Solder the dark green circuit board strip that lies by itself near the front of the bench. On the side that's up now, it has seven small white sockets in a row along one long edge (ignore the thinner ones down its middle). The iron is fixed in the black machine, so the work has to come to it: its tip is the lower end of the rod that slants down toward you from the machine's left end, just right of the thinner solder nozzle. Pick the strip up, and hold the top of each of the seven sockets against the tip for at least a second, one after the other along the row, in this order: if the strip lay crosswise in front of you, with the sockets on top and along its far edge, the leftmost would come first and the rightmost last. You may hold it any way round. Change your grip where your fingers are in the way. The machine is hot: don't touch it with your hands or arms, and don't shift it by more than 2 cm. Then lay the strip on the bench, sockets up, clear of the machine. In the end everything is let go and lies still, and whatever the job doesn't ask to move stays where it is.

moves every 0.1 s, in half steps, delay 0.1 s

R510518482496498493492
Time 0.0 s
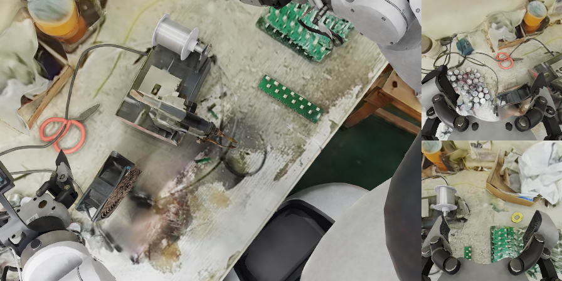C581 R517696353436559549560500580121e613689273 L430688267450558564580504560121e510684174

R521536465489496486492
R534560438482494476481
R543574421477492469484
R550584408475490466475
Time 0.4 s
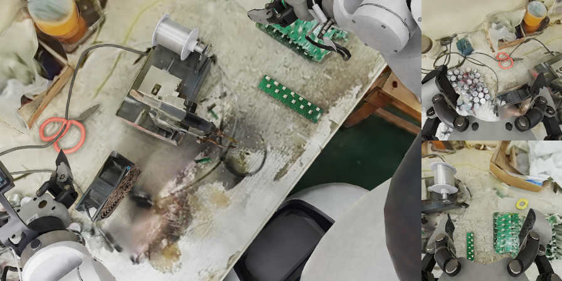C581 R523705344443572541558500581104e615688271 L430688267450558564580504560121e510684174

R553588408475492466482
R555590405473492465474
R554592404472490463482e531490503
R551588410475490466476e530492513
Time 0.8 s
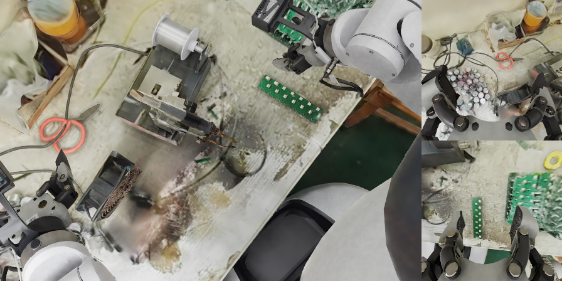C581 R534723325462590522553502585072e621687268 L430688267450558564580504560121e510684174

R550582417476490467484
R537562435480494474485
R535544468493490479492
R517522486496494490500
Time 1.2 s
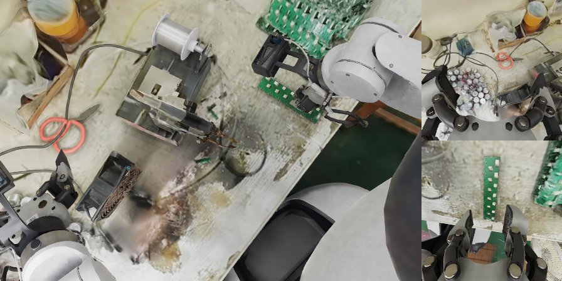C581 R542738309480598505550506586048e629683279 L430688267450558564580504560121e510684174

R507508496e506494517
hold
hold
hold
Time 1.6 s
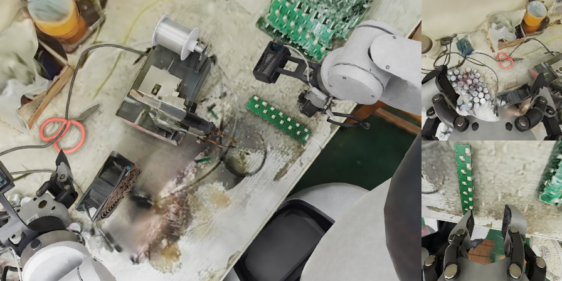C581 R544740308483598503549506587046e630682283 L430688267450558564580504560121e510684174

hold
R493506484506500494500
R487512470511500489500
R479518456517496483500
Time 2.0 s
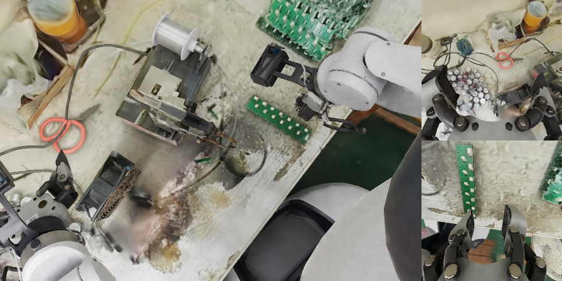C581 R543741305485599506550503586046e628681289 L430688267450558564580504560121e510684174

R475520452523494477500
R485530473517494475500e382440657
R496540496511498475500e392456599
R497530514509498483500
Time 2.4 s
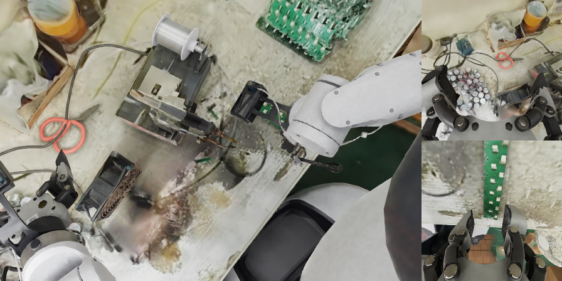C581 R539746295499599512550490586046e615674313 L430688267450558564580504560121e510684174

R493518510501500493500
R497518500497502494500
R499518501497502494500
R499510499
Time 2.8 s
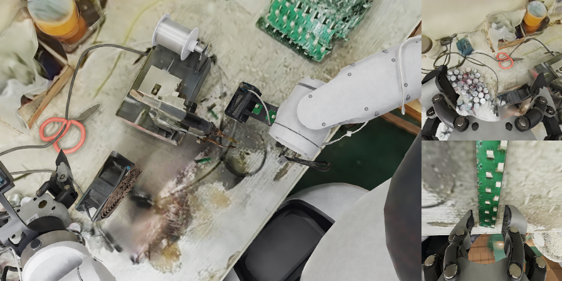C581 R539751297507599513549486586046e607672317 L430688267450558564580504560121e510684174

R499504499
hold
hold
hold
R500502497500500500487
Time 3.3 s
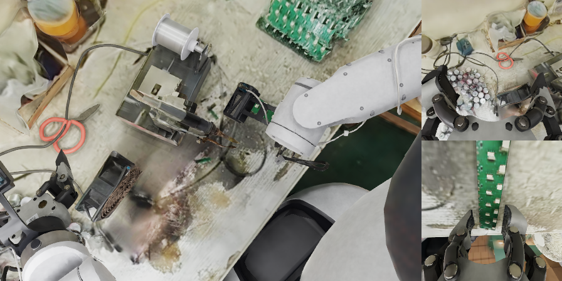C581 R539751297507599513549486586046e606672317 L430688267450558564580504560121e510684174

R500504497500500500487
R500504500500500500460
R501502501500500500466
R503502500500500500472
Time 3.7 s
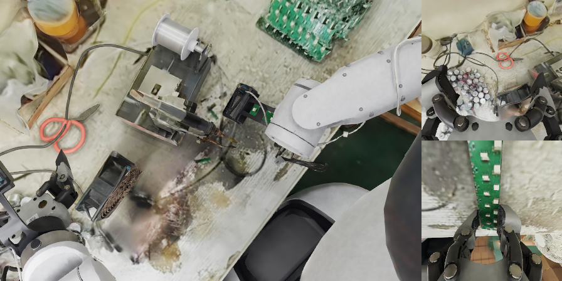C581 R539752296507599512549486586028e606673317 L430688267450558564580504560121e510684174

R503502500500500500472
R503502500500500500472
R503494500500490500490
R501484501500482500490
R500470503500470500490
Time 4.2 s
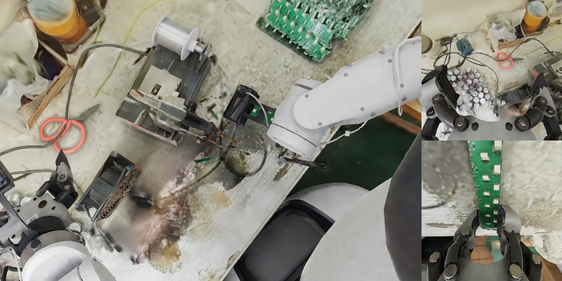C581 R539751296506599512545486588028e606672318 L430688267450558564580504560121e510684174

R497460503500458500490
R496460504501454499490
R493464510501452499490
R487476516497452497490
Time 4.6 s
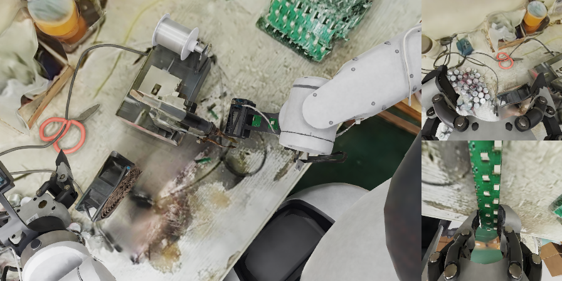C581 R539745296503599513516486598028e605667323 L430688267450558564580504560121e510684174

R484486518496452496490e479462532
R483490523497452494490e472458534
R483488528500452494490
R482488524499454496490
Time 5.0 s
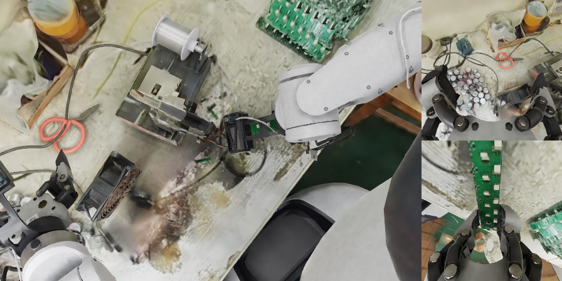C581 R536742299503599510474491596028e601659329 L430688267450558564580504560121e510684174

R480490520497454494490
R480490520497452494490e469458525
R480490520497452494490e465454527
R482488527500452494490
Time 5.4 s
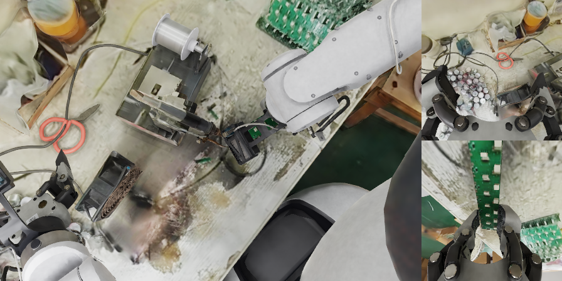C581 R533740302504600508441496581028e596654332 L430688267450558564580504560121e510684174

R480488523497452494490
R483490520497452494490
R482490521497454494490e470460515
R480490520497454494490e467458515
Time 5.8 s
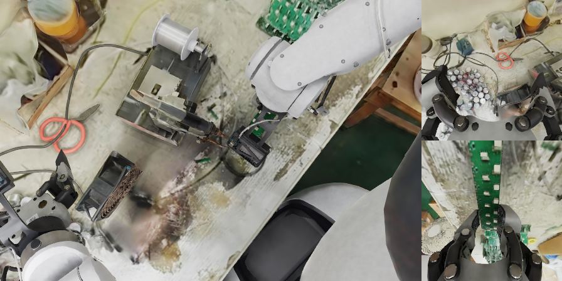C581 R530739305506600506419501558028e592649335 L430688267450558564580504560121e510684174

R480488525499452496490
R473490513499456496490
R467492504499462496490
R458496486499480499490e443480494
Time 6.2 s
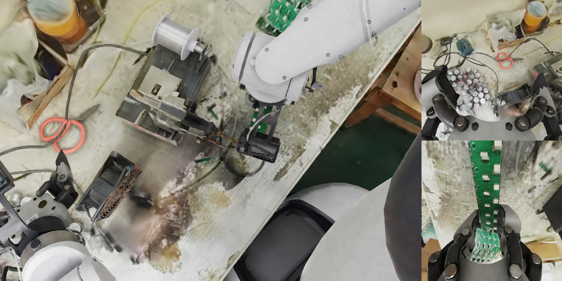C581 R526737307508600505404506528028e586643336 L430688267450558564580504560121e510684174

R455500474e438482488
R470498484
R487498496
hold
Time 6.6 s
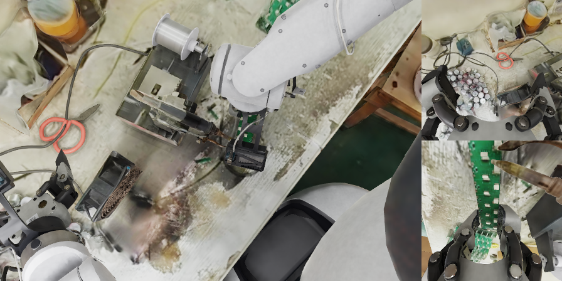C581 R519737304508600505403507523029e577641335 L430688267450558564580504560121e510684174

hold
hold
R504496507
R508494511
R510494513
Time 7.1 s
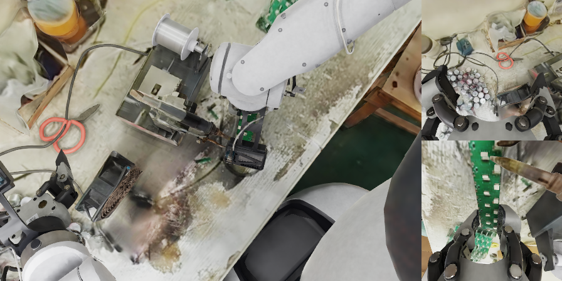C581 R520737305508600506403507523029e577641335 L430688267450558564580504560121e510684174

R507496510e500478508
R504494507e494474506
R501492504
R500492500
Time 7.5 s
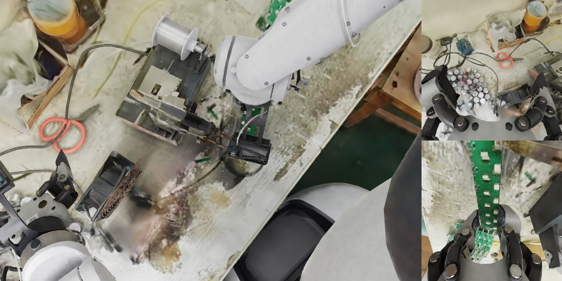C581 R521736306508599505403507523029e578638336 L430688267450558564580504560121e510684174

R500494497
R500496500
R500496500e493484501
Re492482503
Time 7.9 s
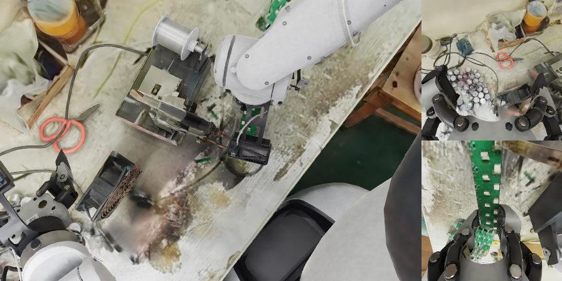C581 R521735306508600505403507523028e578637336 L430688267450558564580504560121e510684174

R500496500
hold
R500498497
R499496499
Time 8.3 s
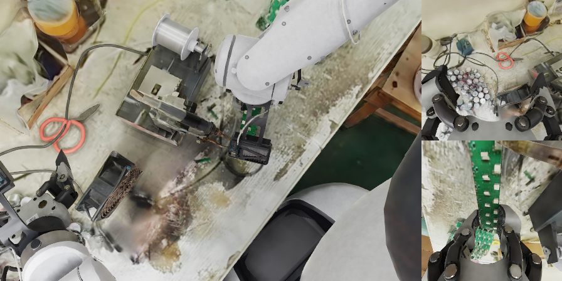C581 R521735306508599506403507523028e577635336 L430688267450558564580504560121e510684174

hold
Re493482501
R500498500e490480501
R500496503
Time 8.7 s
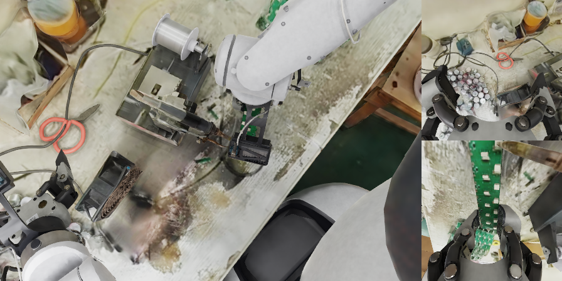C581 R521734306508599506403507523028e576633337 L430688267450558564580504560121e510684174

hold
hold
R500498500
hold
hold
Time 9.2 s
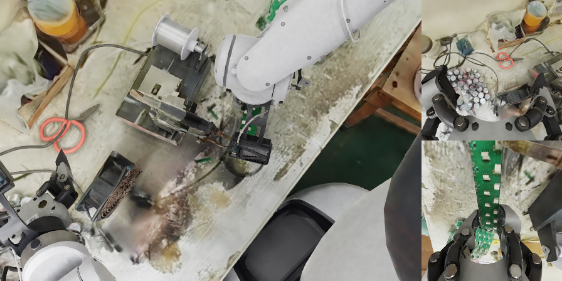C581 R521734306508599506403507523028e575632337 L430688267450558564580504560121e510684174

hold
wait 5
R501506499
R501512499
R501512490
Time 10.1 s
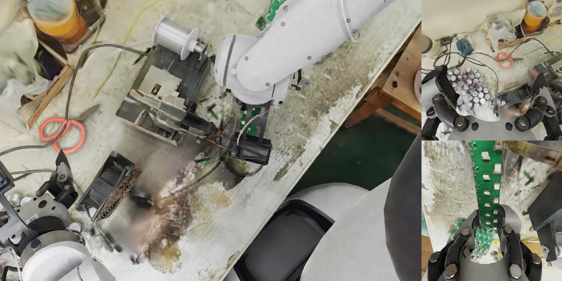C581 R521734306508600505403506523028e575632337 L430688267450558564580504560121e510684174

R501510484
R501506484
R501504487
R499502487
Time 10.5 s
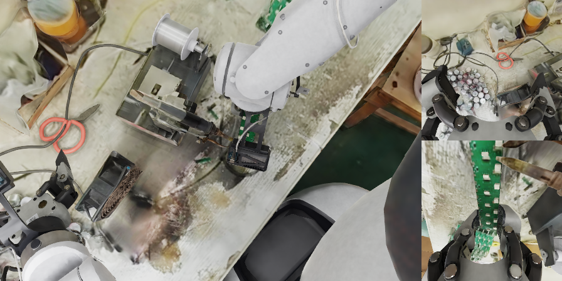C581 R520735303508600506403506523028e574633336 L430688267450558564580504560121e510684174

R499502487
R500502492
R501500496
R501498499e494490500
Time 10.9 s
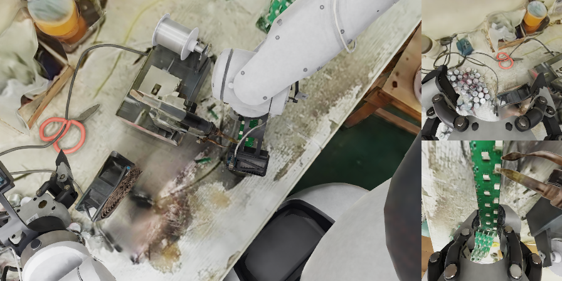C581 R520735301508600506403507523028e572633335 L430688267450558564580504560121e510684174

Re494490500
R501498504
R501498501
hold
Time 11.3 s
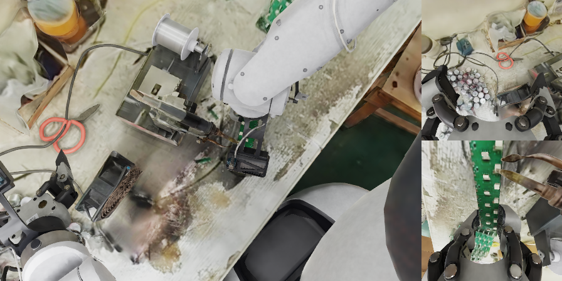C581 R520735301508600505403507523028e572632335 L430688267450558564580504560121e510684174

hold
R501500501
R501498501
hold
hold
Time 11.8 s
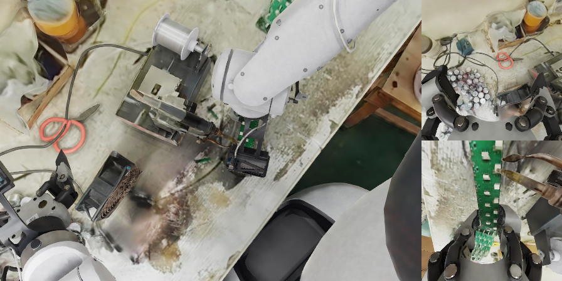C581 R520734301508600506403507523028e572632335 L430688267450558564580504560121e510684174

hold
R501498501
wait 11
R500504500
R501510499
R499512490
R499512482
R499508484
R497504486
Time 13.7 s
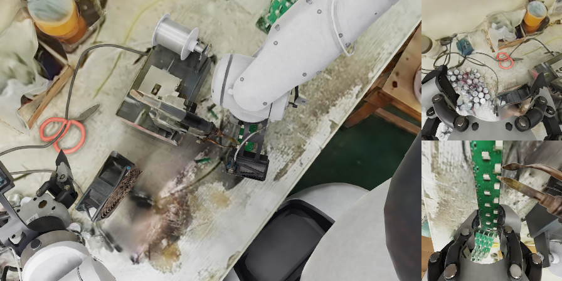C581 R520735299508600506403506523028e571633335 L430688267450558564580504560121e510684174

R496502487
R496502484
R497502492
R499500496
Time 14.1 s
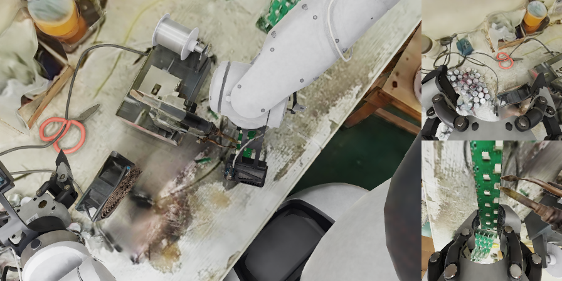C581 R519735297508600506403507523028e569633334 L430688267450558564580504560121e510684174

R500500497
R500500497
R500498497
hold
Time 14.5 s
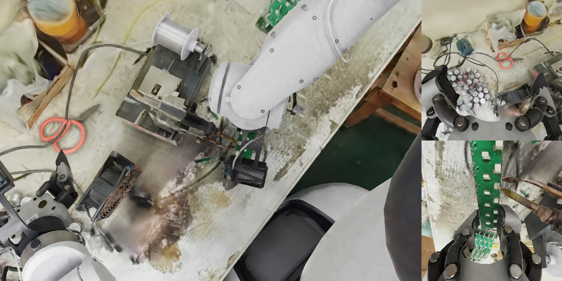C581 R519735297508599506403507523028e569633334 L430688267450558564580504560121e510684174

hold
R500498500
hold
hold
R500498500
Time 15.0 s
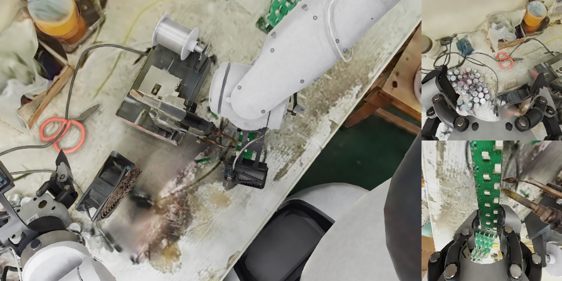C581 R519734296508599506403507523028e570633334 L430688267450558564580504560121e510684174

hold
hold
hold
R499498499
R499498499
R499498499
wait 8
R517512494
R535526487
R557546478496502507490
R565556475493504516490
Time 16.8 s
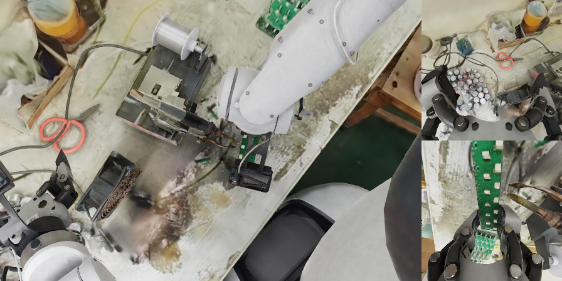C581 R521737295505600506403503523028e572634335 L430688267450558564580504560121e510684174

R557556480490506518490
R538554485490508521490
R527544493493506516490
R528536494496504507490
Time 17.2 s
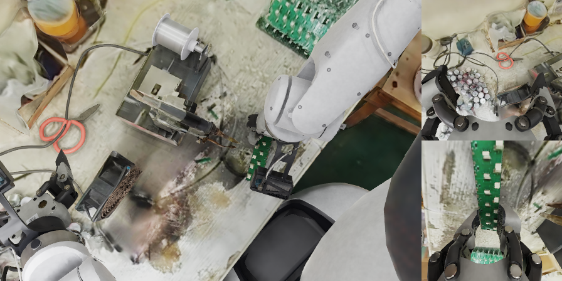C581 R527746291488599500404488527028e583640337 L430688267450558564580504560121e510684174

R516528499e521522496
R516526499e511520494
R510516501500500497514
R508508503500500497514
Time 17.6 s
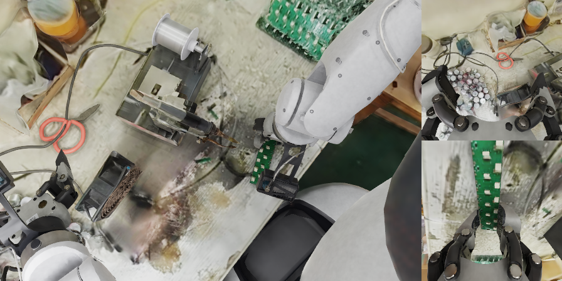C581 R529750290485599498405486528029e586644336 L430688267450558564580504560121e510684174

R501502479501500499512
R494498458
R486500424504500499500
R482504408508500497500
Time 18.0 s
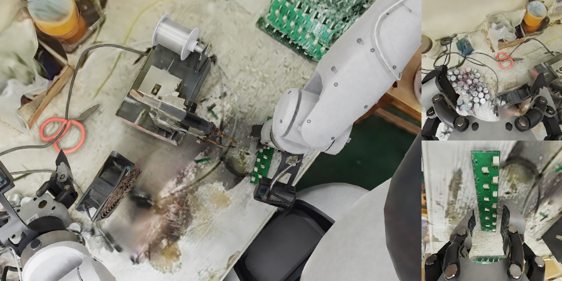C581 R527750285485599501405486529041e583646334 L430688267450558564580504560121e510684174

R486508415
R489512435501498499500e469540463
R499512470e490528479
R506508486
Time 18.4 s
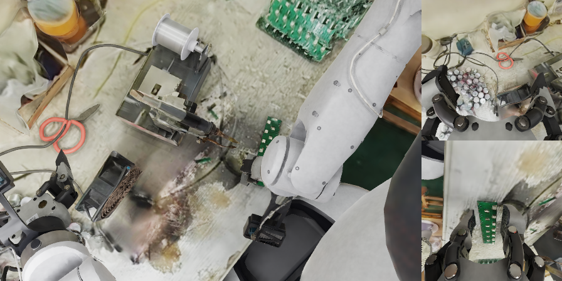C581 R523750271486599504405485528041e573653328 L430688267450558564580504560121e510684174

R506506503
R504506504
R506506503
R506506503
R506506503
R504504501
R504502501
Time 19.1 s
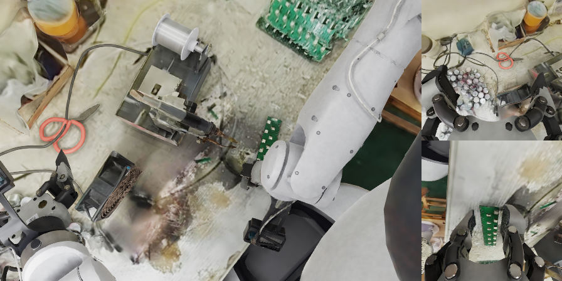C581 R524751270486599504405485528041e573654327 L430688267450558564580504560121e510684174

hold
hold
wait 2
R499504499500500500491
R494508497500500500491
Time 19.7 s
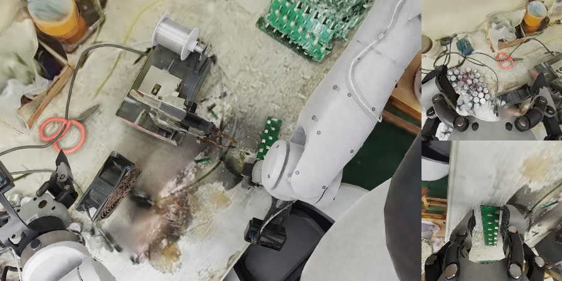C581 R524751271486599504405486528040e573654327 L430688267450558564580504560121e510684174

R494508497500500500462
R497504497500500500466
R500502500500500500472
R500502500500500500472
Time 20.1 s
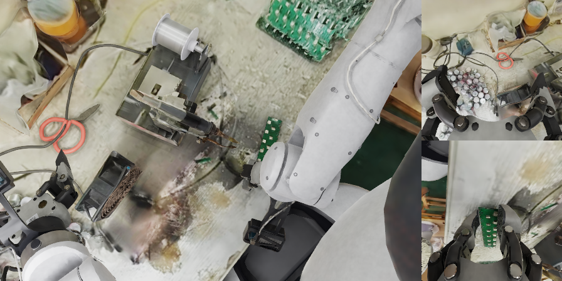C581 R524752270486599504405486528028e572654326 L430688267450558564580504560121e510684174

R500502500500500500472
R499490496500494494490
R500478492501490487490
R493460487504484482490
R487450484504478479490
R462448493501478482490
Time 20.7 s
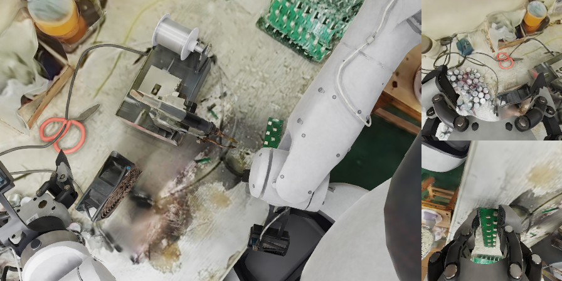C581 R526747268499600505402498518028e567652325 L430688267450558564580504560121e510684174

R443452508503482486490e432444483
R436466521503492494490e445446487
R439480527
R467494518
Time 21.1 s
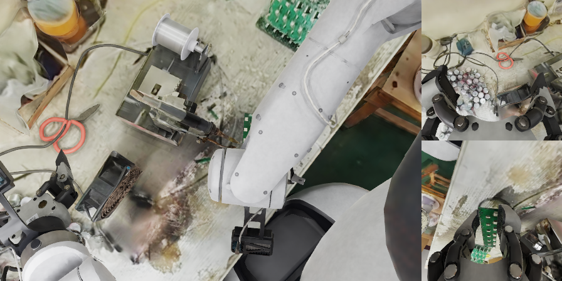C581 R517739270508600506401507508028e557644322 L430688267450558564580504560121e510684174

R487496504
R496498499
R496498499
R499498499
R499498499
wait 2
R503496500
R508494503
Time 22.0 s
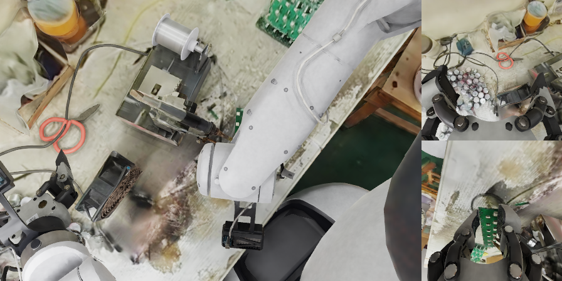C581 R514739271507600507401507509028e556643322 L430688267450558564580504560121e510684174

R507492504
R503492503e489474503
R500494500e484472499
R500494506
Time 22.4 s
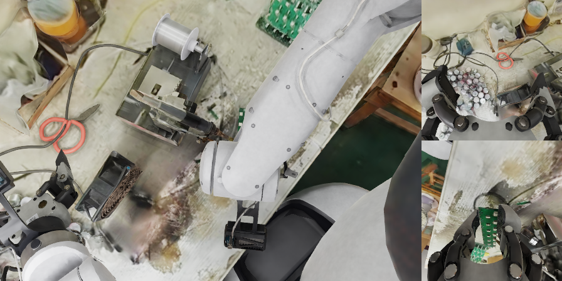C581 R515737271507600506401507509028e556640323 L430688267450558564580504560121e510684174

R501496501
hold
R503498500
Re489482497
Re489478497
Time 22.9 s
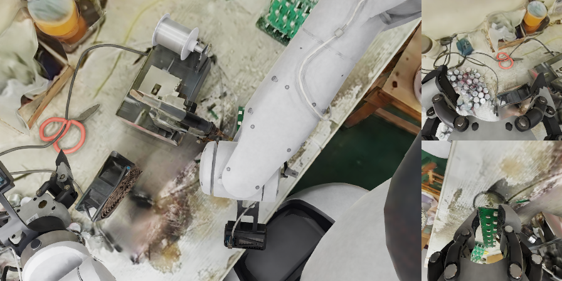C581 R515737271507600506401507509028e554638323 L430688267450558564580504560121e510684174

R500498506
R501498504
hold
hold
